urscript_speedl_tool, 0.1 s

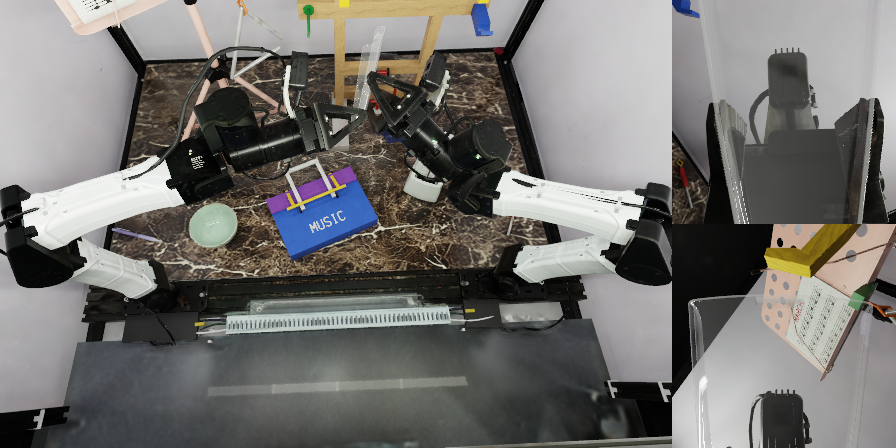R 49 437 411, -74 -45 51, -17 85 50, 62. L 24 458 367, 94 -1 33, 18 -83 -52, 46. Camera 878, -1 92 38, 100 1 0

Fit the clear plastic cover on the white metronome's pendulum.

speedl(in_tool([0.000, 0.000, 0.000, 0.00, 0.00, 0.00]), a=5) # right
rq_move(195) # right
speedl(in_tool([0.008, -0.004, -0.003, 0.00, 0.00, 0.00]), a=5) # left
rq_move(255) # left
